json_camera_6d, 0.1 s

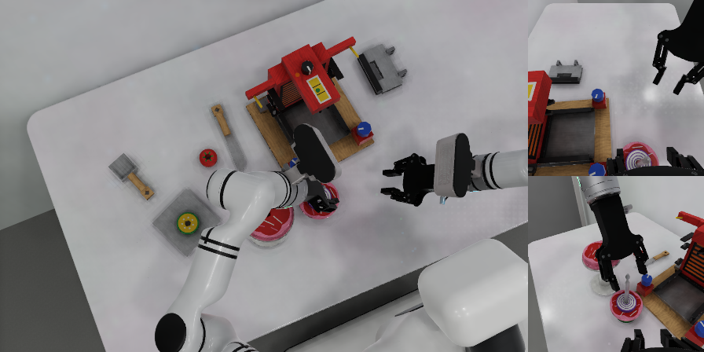R 226 11 1291, -66 8 75, 14 -96 23, 27. L 108 18 1302, 44 -1 90, 45 87 -21, 60. Camera 1420, 0 -23 -97
{"right": {"position": [0.226, 0.011, 1.291], "rotation": [-0.737, -0.260, -0.624, 0.144, -0.962, 0.230], "gripper": 0.027}, "left": {"position": [0.108, 0.018, 1.302], "rotation": [0.777, -0.495, -0.389, 0.449, 0.869, -0.210], "gripper": 0.060}}

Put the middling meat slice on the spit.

{"right": {"position": [0.226, 0.011, 1.291], "rotation": [-0.738, -0.259, -0.624, 0.145, -0.963, 0.229], "gripper": 0.028}, "left": {"position": [0.101, 0.014, 1.270], "rotation": [0.774, -0.501, -0.387, 0.453, 0.866, -0.213], "gripper": 0.062}}
